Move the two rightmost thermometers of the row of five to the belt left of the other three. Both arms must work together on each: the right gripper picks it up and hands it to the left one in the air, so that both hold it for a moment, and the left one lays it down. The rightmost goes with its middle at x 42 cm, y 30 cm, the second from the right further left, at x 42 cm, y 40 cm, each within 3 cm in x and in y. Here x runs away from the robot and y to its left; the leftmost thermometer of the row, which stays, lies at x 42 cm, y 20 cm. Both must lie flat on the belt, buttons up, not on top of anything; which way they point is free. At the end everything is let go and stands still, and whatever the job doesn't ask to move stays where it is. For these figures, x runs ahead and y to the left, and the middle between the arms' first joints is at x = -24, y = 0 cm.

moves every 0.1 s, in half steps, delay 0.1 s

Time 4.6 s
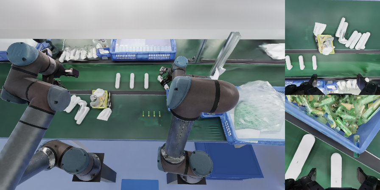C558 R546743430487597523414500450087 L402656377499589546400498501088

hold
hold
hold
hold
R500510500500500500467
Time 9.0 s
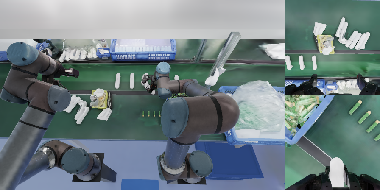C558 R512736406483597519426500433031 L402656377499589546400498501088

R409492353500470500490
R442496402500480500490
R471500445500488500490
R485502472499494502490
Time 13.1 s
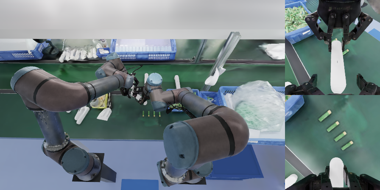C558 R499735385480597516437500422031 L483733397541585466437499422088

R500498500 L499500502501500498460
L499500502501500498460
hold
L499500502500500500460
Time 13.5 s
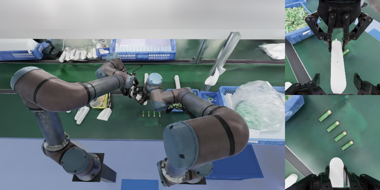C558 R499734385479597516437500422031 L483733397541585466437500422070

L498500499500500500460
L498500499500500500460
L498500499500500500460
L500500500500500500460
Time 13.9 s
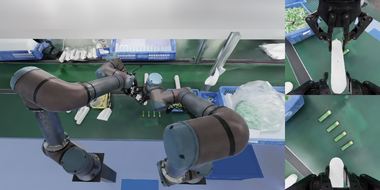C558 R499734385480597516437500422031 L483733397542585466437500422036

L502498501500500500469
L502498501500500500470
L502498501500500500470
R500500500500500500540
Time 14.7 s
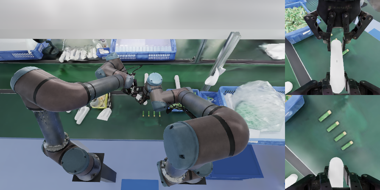C558 R499734385479597516437499422044 L483733397541585466437500422031

R501502498501500498536
R501502498501500498520
R501502498500500500517
R501502498500500500514
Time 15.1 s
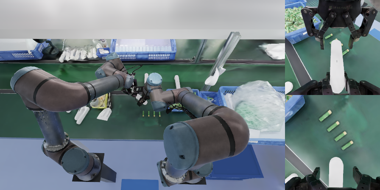C558 R499734385480597516437500422079 L483733397542585466437500422031

hold
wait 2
L496502505
L489502522503504502490
L479506546505510504490
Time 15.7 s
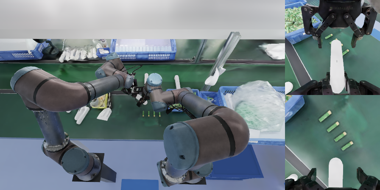C558 R499734384480597516437500422088 L483733397542585466437500422031

L461510578508516506490
L443514607511522508490
L421516633513530509490
L399520654512536511490
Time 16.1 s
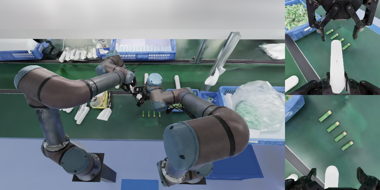C558 R499734385480597516437500422088 L480734405538586467433501426031

L375522667512544511490
L352524675509550511490
L329526673506554509490
L308526667503558510490
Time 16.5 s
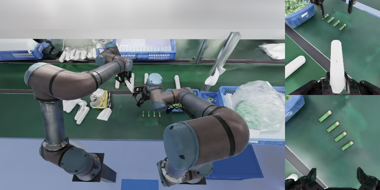C558 R499734385480597516437500422088 L466736425528590466421501439031

L290526655500560507490
L333520612498546506490
L327520597495548504490
L319520584492548501490
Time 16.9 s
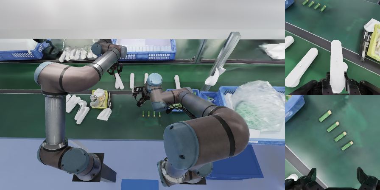C558 R499734385480597516437500422088 L444738444517591461409499459031

L302520577488552499490
L293520565487552498490
L295520552484552496490
L308518537484546496490
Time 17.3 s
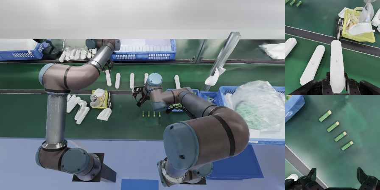C558 R499734385480597516437500422088 L425740453509589456403498476031

L332516525484540496490
L362512514486534495490
L399510506491524496490
L434508502492516497490
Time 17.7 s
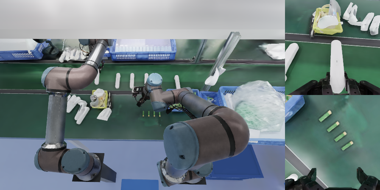C558 R499734385480597516437500422088 L402742457501586449400499496031

L460506501496508499490
L478506499
L488504499
L493504500
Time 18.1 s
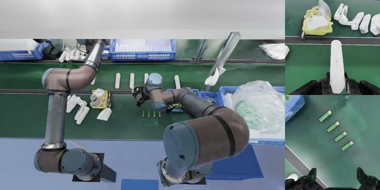C558 R499734385480597516437500422088 L396742457500585447400500501031

L496504499
L496504499
hold
hold
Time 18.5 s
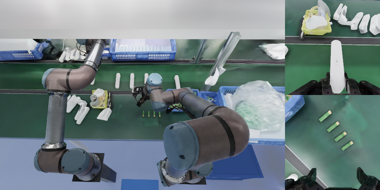C558 R499734385480597516437500422088 L395743457499585447400500501031

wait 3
R513502519500506500500
R553506567502524501500
R615512635503550502500
R692520699506578505500
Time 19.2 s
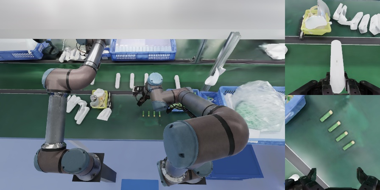C558 R501735387480596517435500424088 L395743457499585447400500501031

R670518674505568504500
R730526697508584503500
R678520643506562502500
R734528658508576503500
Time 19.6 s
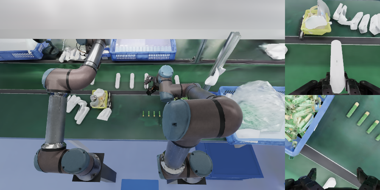C558 R522737409485596525415501447088 L395743457499585447400500501031

R682522616506556502500
R728528622508568503500
R739530610508568503500
R693526585505554504500
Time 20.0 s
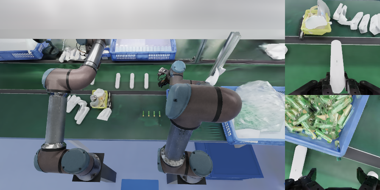C558 R546740426492595531404501472088 L395743457499585447400500501031

R664522564505544504500
R605514539503528502500
R565510522502518501500
R536506511500510500500
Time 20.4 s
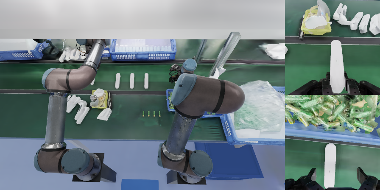C558 R566742434497594534400500490088 L395743457499585447400500501031

R518504506
R510502503
R506502502
hold
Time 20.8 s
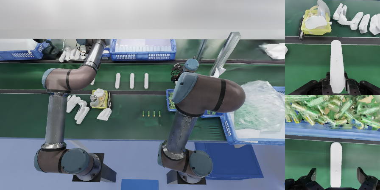C558 R570742435498594534400500494088 L395743457499585447400500501031

hold
hold
hold
hold
R497504490500500500466 L500506500
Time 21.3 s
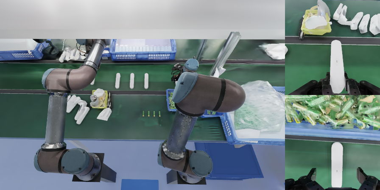C558 R570743435498594534400500495088 L395743457499585447400500501031

R497508483500500500466 L500514500
R498514476500500500466 L500522500
R498516472 L500528500
R498520472503498500478 L500530500
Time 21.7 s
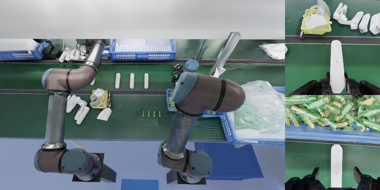C558 R570744434498594533400500495076 L395743457499585447400500501031

R499522474503498500494 L501532498
R498526479 L500534497
R498528482 L500536497
R498530486 L500534497
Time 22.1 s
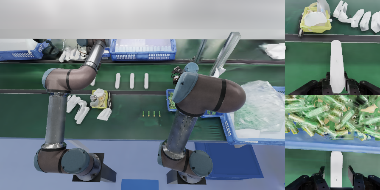C558 R570747431498594534400500494054 L395746458499585447400500501031

R497534490 L500532497
R498534496 L500530497
R498532499 L500530497
R498530503 L500526497
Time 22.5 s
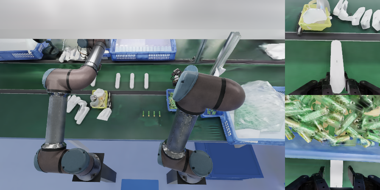C558 R570750430498594534400500494054 L395749458499585447400500501031

R498528503 L500524497
R498522503500500500460 L500520497498500499540
R498514503500500500460 L498516499498500499540
R497508500500500500460 L498512499498500499540
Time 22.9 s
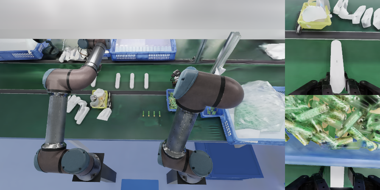C558 R570754430498594534400500494054 L395751458499585447400500501031

R497504500 L498510499498500499540
R497500500500500500460 L498508499498500499540
R497500500500500500469 L498508499498500499537
R493470500500500500469 L500488497500500500522
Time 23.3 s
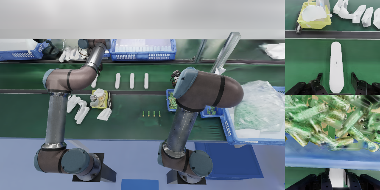C558 R570754430498594534400500494031 L395751458500585447400500501065

R487442501500500500469 L500466497500500500517
R474416501500484500490 L500446500500500500515
R462400502500468500490 L500426500500500500505
R467418501500468500490 L500434503
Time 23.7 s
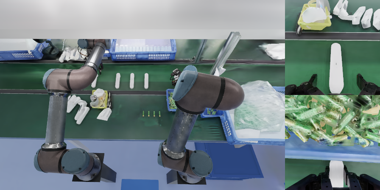C558 R569749430498594534400500493031 L395749457500584446400500501087

R473442500500474500490 L500452500
R484466501500484500490 L500470500
R493480500500492500490 L500480500
R496490499 L500486500
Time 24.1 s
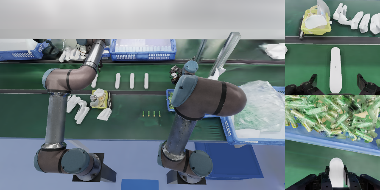C558 R565742430494594533402500482031 L395744457500584446400500501087

R497492500 L500490503
R499496502 L500492503
R500498500 L500494503
hold
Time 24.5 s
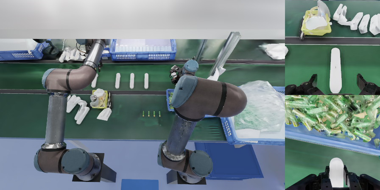C558 R565741430493594533402500480031 L395743457500584447400500501087

hold
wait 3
R477500501500494500490
R417496499500480500490
R328492492500458500490
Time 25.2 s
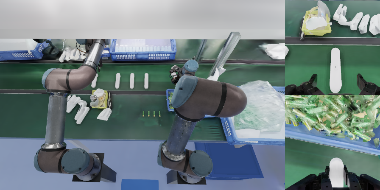C558 R564741430493594533402500480031 L395742458500585447400500501087

R233486478500436500490
R267486478500444500490
R214482452500432500490
R287488457500448500490
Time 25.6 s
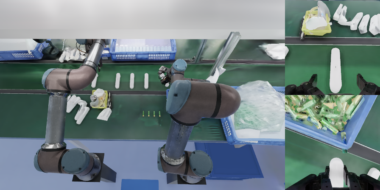C558 R540739429487594531408500460031 L395742458500585447400500501087

R244484431500436500490
R307488443500452500490
R275486419500444500490
R277486406500442500490
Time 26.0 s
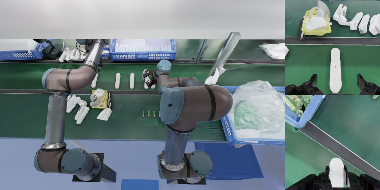C558 R512737422480594528420500440031 L395742458500585447400500501087

R302488409500448500490
R355492430500462500490
R409496455500476500490
R451498475500488500490
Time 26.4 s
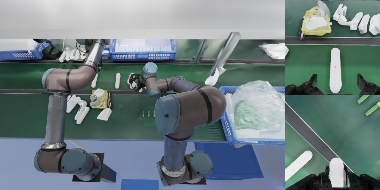C558 R489736412474594523434500425031 L395742458500585447400500501087

R477500488498494499490
R489500495
R495500496
hold
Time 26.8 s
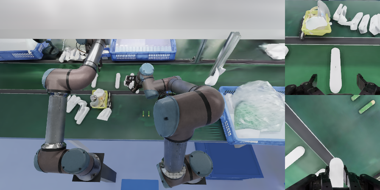C558 R484736410473594522437500422031 L395742458500585447400500501087

hold
R503500502
R503500502
R503500502
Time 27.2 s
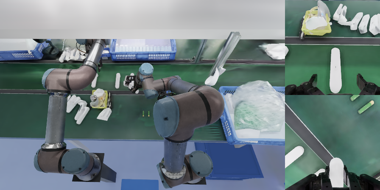C558 R484736410474594521438500422031 L395742458500585447400500501087

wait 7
L506500499
L523500499503494502500
L550498496505484504500
L582496495509474504500
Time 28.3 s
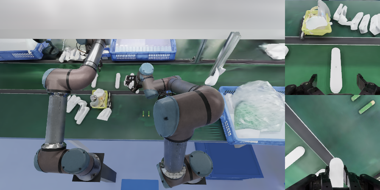C558 R484736410474594521437500422031 L395743457500585447400500501087

L616490490514462505500
L644488481514452505500
L670486469515444503500
L688482455513436502500
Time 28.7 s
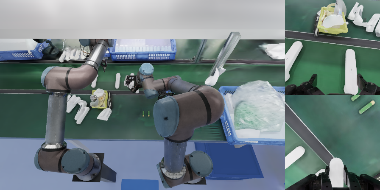C558 R484736410474594521437500422031 L408743456505587451401498486087

L699478439510432500500
L704476422507430497500
L703474407504430495500
L695472394500430493500
